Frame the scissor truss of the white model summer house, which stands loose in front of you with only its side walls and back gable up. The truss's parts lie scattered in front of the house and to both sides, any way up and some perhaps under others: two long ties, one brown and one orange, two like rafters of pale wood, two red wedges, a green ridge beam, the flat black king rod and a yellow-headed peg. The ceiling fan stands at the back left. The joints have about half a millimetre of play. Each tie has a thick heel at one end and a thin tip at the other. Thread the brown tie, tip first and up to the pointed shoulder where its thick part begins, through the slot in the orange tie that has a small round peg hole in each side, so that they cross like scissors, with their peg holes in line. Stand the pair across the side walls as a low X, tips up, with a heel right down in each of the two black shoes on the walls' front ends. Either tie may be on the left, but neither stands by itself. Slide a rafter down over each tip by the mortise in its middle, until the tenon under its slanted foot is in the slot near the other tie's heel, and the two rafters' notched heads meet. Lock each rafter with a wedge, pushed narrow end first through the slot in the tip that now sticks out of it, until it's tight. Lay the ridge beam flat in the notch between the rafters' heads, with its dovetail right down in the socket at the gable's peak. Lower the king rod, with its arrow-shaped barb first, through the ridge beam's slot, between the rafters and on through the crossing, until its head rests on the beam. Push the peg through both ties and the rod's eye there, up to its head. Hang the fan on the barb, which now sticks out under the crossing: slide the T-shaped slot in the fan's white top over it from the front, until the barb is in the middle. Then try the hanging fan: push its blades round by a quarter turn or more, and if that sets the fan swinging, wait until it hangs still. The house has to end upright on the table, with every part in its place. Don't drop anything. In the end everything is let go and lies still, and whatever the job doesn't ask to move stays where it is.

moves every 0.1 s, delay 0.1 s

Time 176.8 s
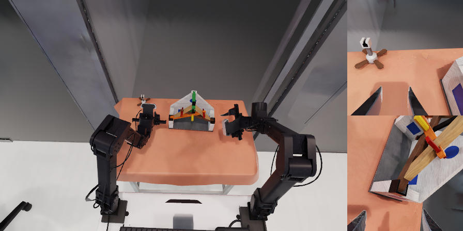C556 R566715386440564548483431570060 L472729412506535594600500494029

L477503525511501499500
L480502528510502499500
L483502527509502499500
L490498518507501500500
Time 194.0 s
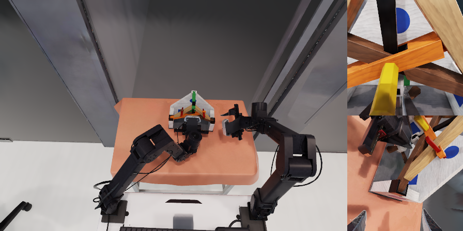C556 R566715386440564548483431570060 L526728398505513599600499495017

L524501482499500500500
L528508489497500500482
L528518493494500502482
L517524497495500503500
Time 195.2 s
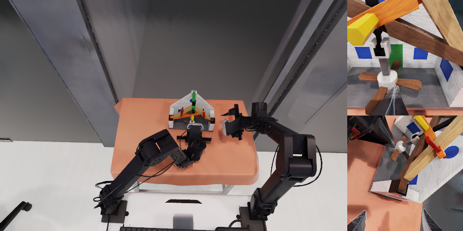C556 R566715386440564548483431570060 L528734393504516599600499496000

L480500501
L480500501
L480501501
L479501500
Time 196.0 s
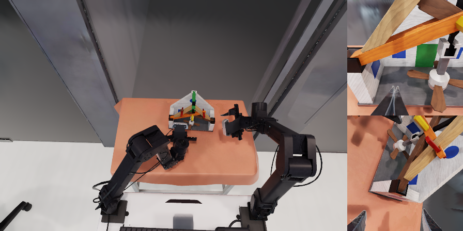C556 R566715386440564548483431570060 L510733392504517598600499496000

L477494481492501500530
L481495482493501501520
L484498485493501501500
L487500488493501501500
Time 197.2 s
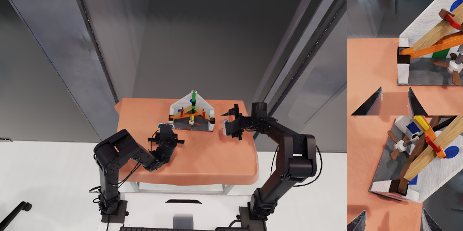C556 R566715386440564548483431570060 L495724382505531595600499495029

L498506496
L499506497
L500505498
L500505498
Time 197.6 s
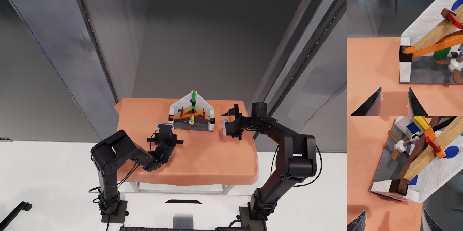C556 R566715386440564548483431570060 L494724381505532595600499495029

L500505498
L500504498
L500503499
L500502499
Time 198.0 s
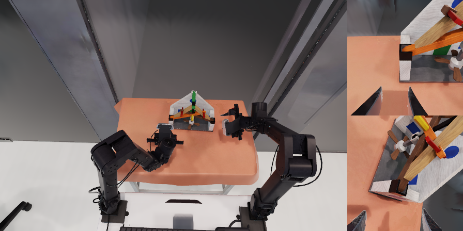C556 R566715386440564548483431570060 L494725381505533594600500495029

hold
hold
hold
hold
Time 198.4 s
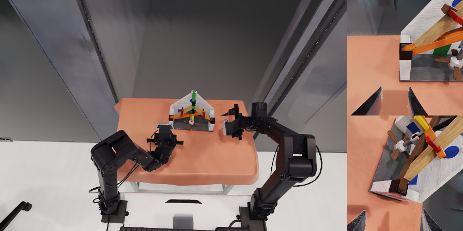C556 R566715386440564548483431570060 L494725381505533594600500495029

hold
hold
hold
hold
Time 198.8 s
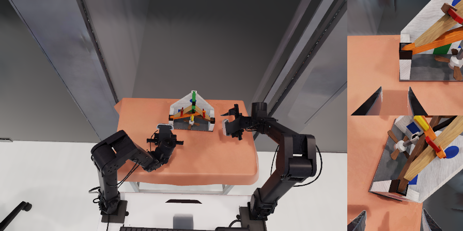C556 R566715386440564548483431570060 L494725381505533594600500494029

hold
hold
hold
hold
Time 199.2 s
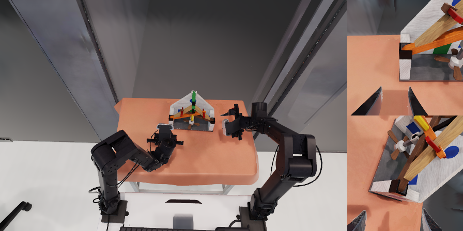C556 R566715386440564548483431570060 L494725381505533594600500494029

done
